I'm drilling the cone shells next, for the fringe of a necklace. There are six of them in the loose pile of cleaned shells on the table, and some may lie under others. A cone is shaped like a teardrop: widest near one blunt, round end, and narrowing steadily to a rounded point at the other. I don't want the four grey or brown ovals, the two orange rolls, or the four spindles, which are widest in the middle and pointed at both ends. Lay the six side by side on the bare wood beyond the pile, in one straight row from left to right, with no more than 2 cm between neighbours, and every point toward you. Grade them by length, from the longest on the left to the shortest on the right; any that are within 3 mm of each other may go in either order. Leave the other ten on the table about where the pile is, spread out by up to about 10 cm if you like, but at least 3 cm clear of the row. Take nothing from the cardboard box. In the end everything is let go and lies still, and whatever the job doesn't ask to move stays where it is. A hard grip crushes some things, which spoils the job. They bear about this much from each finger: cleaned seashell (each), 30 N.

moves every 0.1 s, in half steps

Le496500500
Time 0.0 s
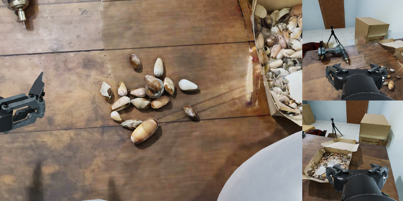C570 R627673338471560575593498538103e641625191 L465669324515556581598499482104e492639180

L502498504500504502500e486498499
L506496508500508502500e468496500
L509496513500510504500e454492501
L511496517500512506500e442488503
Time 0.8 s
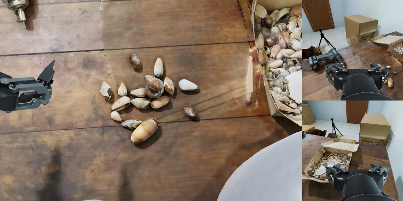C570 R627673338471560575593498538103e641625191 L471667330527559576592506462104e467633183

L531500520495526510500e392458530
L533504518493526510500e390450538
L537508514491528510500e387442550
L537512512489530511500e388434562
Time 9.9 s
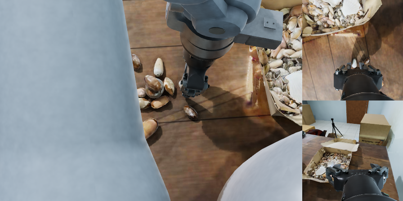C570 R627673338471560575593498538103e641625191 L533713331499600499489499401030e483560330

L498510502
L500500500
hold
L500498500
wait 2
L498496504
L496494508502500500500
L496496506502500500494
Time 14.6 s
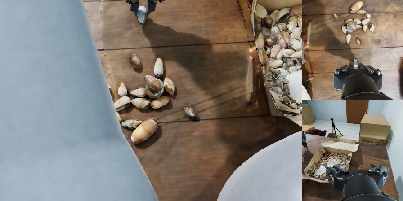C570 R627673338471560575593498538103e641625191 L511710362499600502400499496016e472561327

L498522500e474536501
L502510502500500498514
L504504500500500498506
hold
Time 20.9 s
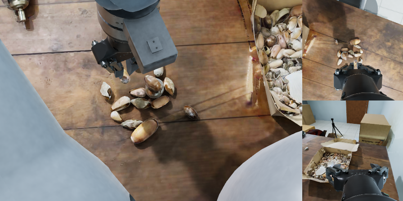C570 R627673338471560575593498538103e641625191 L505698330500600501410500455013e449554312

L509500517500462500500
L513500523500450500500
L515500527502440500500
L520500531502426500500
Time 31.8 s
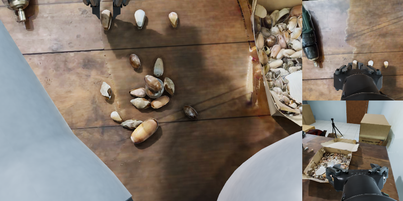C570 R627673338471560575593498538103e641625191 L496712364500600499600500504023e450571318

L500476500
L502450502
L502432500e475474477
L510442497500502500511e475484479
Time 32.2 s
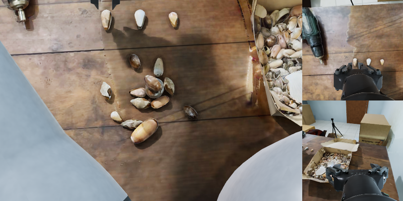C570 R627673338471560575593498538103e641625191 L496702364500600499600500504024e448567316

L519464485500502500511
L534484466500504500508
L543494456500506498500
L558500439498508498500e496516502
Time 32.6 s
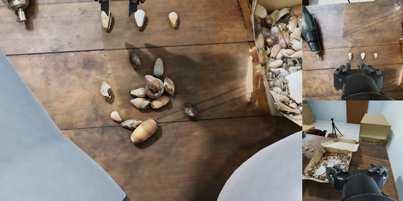C570 R627673338471560575593498538103e641625191 L503699357500600499600500501032e447566315

L564498433498508500500e498524504
L566500430498510500500
L562500433498510498500
L549500445498508498500e502526506
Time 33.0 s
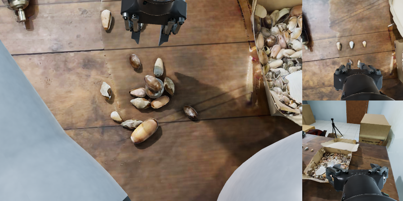C570 R627673338471560575593498538103e641625191 L515699345500600499600500495032e448569316

L537500456e496536502
L526502473
L515500487500502500500
L504500496e492518498
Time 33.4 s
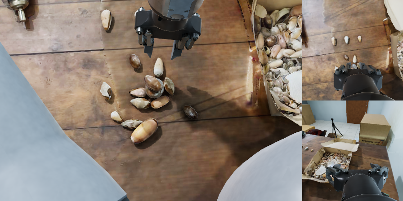C570 R627673338471560575593498538103e641625191 L519699340500600499600500493032e447573317

Le490518495
hold
hold
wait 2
L500506500500500500494
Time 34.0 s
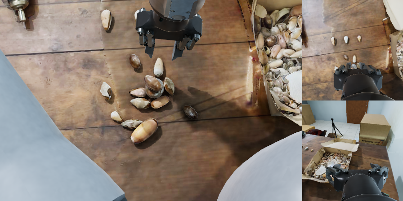C570 R627673338471560575593498538103e641625191 L519699340500600498600500493032e446576316

L500512500500500500494
L500530502500500500495e492540498
L498546502e494554498
L498554498
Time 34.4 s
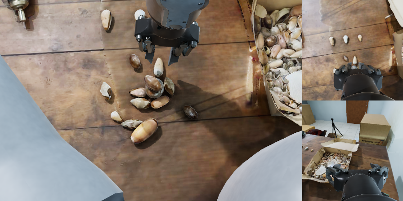C570 R627673338471560575593498538103e641625191 L519706340500600499600500493027e446582316

L500552500
L500538500
L498524498e498526498
L500510502500500500494e496516496
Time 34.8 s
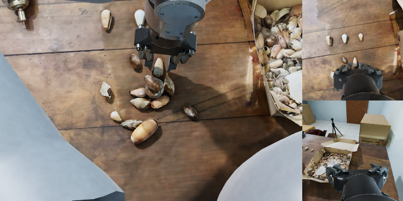C570 R627673338471560575593498538103e641625191 L519712340500600499600500493026e447587317

L500504500500500500494
L500500504500500500488
L500500502500500500488
L502498502500500500489
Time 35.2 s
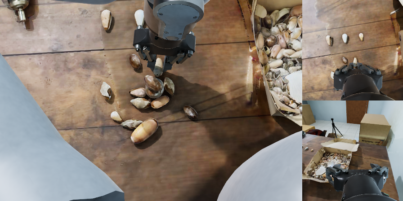C570 R627673338471560575593498538103e641625191 L519713340500600498600500493015e446588316

L502498500500500498494
L502498500500500498495
L500500502500500500495
L502488502500500500504
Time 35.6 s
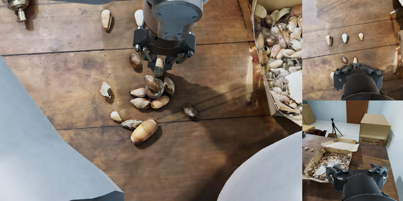C570 R627673338471560575593498538103e641625191 L519712340500600498600500493015e446587316

L502476502
L502448502
L500428500
L502438504e479486483
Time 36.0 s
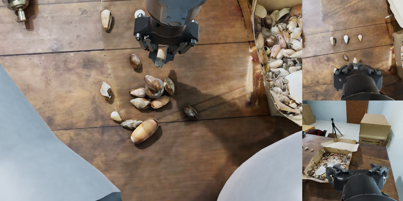C570 R627673338471560575593498538103e641625191 L519702340500600498600500493015e444583315

L502460502e483504485
L504486496
L504496498
hold
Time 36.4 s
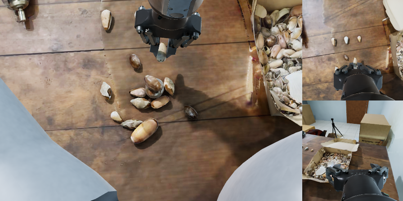C570 R627673338471560575593498538103e641625191 L519698340500600499600500493015e442583313

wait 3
L500500502500510500500
L498500504500516500500e496510496
L493500510500526500500e496504498
L491502512500534500500
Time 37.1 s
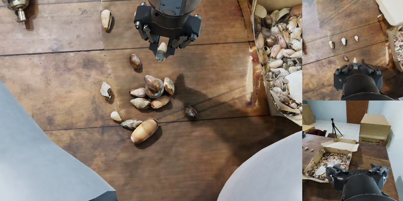C570 R627673338471560575593498538103e641625191 L519698341500600498597499477015e442582313

L489500517502548500500
L487500519502560500500
L483500521500570502500e588340545
L474496529502580504500e635308550
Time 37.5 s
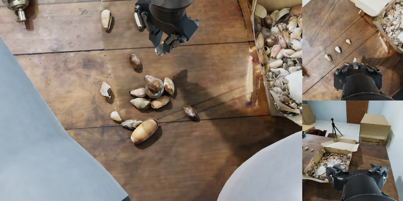C570 R627673338471560575593498538103e641625191 L520699344502600499577498436015e450568317

L462494536502596506500e611362528
L454496537502608506500e578414510
L458498534500616504500e570438508
L462498534500622504500e568448508
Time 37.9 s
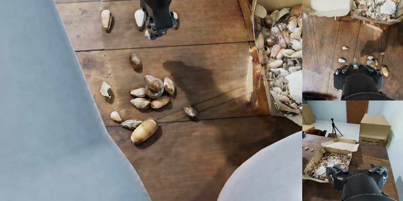C570 R627673338471560575593498538103e641625191 L516699350501600500516500401015e467550321

L460496534500624506500e554464505
L462496534500620506500
L468498534500610504500
L472498532500598502500e500504502
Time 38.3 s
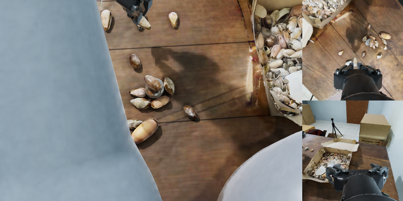C570 R627673338471560575593498538103e641625191 L510699355499600501435500424015e476545322

L476498529500586502500e478514499
L482500527500578500500
L489500521500568498500
L485500519500558500500e478514499
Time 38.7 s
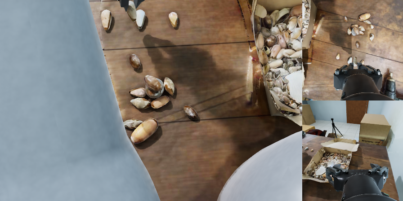C570 R627673338471560575593498538103e641625191 L507698359500600501406500466015e474547323

L487500515500544502500e468518496
L493500512500534500500
L498506508500524498500
L496510506500514500500
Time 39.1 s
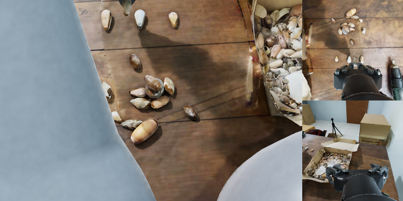C570 R627673338471560575593498538103e641625191 L505699361500600501400500493015e470550322

L496530502500506500500e478536507
L496546502e475552511
L498556498
L500552502
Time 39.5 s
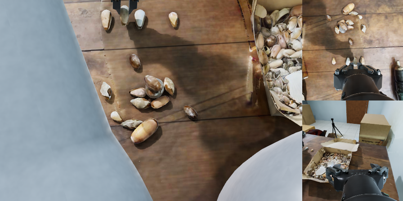C570 R627673338471560575593498538103e641625191 L504708361500600501400500496015e467559325

L500536502
L498522502e484528501
L496510504500500502514e478522497
L498504500500500500506
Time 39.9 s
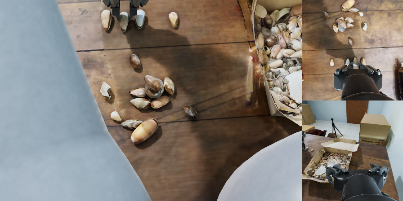C570 R627673338471560575593498538103e641625191 L504712362500600501400500496020e466564325

hold
hold
hold
hold
L500488500
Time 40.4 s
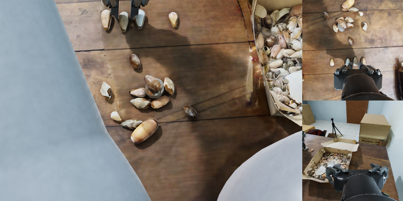C570 R627673338471560575593498538103e641625191 L504712362500600501400500496021e465564325

L500476500
L500452500
L500432498
L500442492500494500509
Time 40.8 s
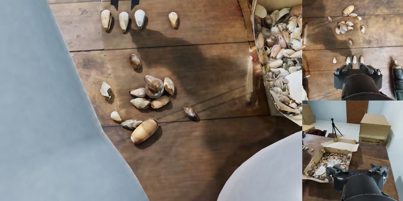C570 R627673338471560575593498538103e641625191 L504702362500600502400500495022e463557322

L499464480500488500509
L497486454500478500507e473488480
L498496438500468500500e467492480
L499500412496458500500
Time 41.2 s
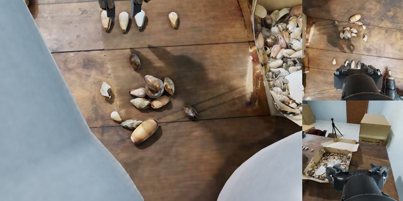C570 R627673338471560575593498538103e641625191 L504699353500600502403500474030e457554318

L498500400498452500500
L496500390498448500500
L497500380496446500500
L498500390496452500500
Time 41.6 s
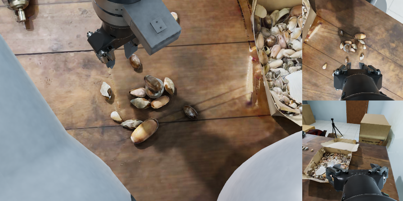C570 R627673338471560575593498538103e641625191 L503699333499600502421500439030e449554312

L500500398496456500500
L500502422498466500500
L502502438498476498500
L502500462498486498500e494496494
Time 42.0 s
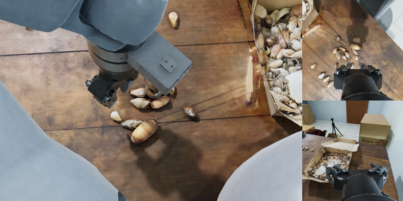C570 R627673338471560575593498538103e641625191 L503699319499600501437500422030e442556308

L501500478498492500500e508490502
L498500494
L498500496
hold
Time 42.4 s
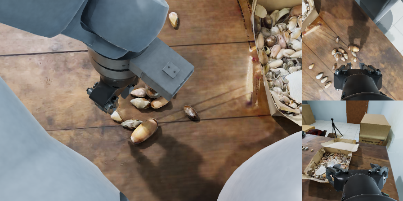C570 R627673338471560575593498538103e641625191 L503699318499600501439500421030e443555308

hold
L498506498500500500494
L498512498500500500494
L498532496500500500495
L498548498
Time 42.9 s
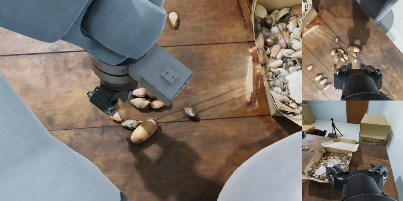C570 R627673338471560575593498538103e641625191 L503703317499600501439501421025e444558310

L498554496e528528534
L498554500e532526536
L496538500
L496522498
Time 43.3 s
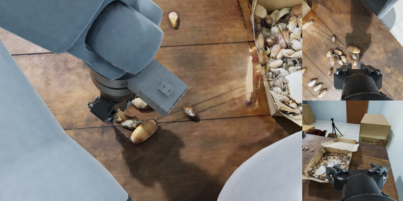C570 R627673338471560575593498538103e641625191 L503712317499600501439500421024e448563315

L498510500498500500494
L498504500498500500494
L498502502500500502488
L498502500500500502489
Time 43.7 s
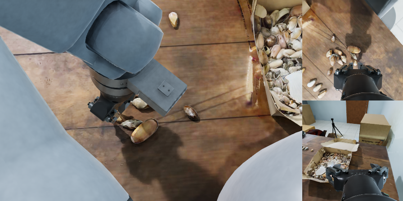C570 R627673338471560575593498538103e641625191 L503712317499600501439500421015e448564315

L500500498500500500491
hold
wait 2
L500500500500500500504
L500488500
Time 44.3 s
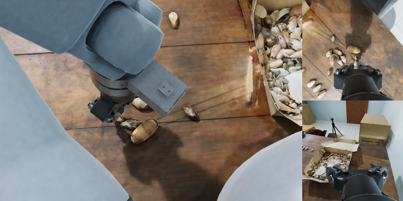C570 R627673338471560575593498538103e641625191 L503712317499600501439500421012e448564315

L500478500
L500452500e507448486
L500430498e505426476
L500440502
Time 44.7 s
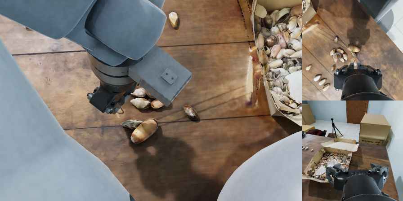C570 R627673338471560575593498538103e641625191 L503702318499600501439500421012e449554312

L500462498
L500484496
L500496498
hold
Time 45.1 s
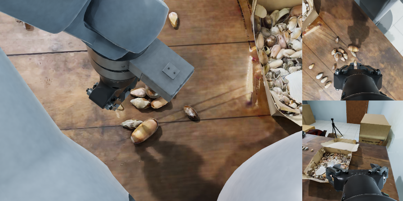C570 R627673338471560575593498538103e641625191 L503699317499600501439500421012e449550310

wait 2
L502500500
L502500502500502500500
L511500517500510500500
L518500529500516500500
L529500552502524500500e552486529
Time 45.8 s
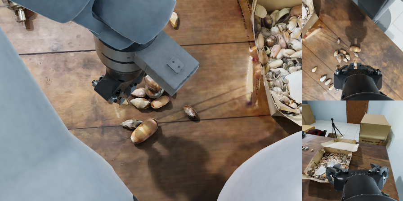C570 R627673338471560575593498538103e641625191 L506699320499600500432500426012e453549313

L537500562502532500500e562488536
L545498583502540500500
L553498593502544500500
L558500603504546500500
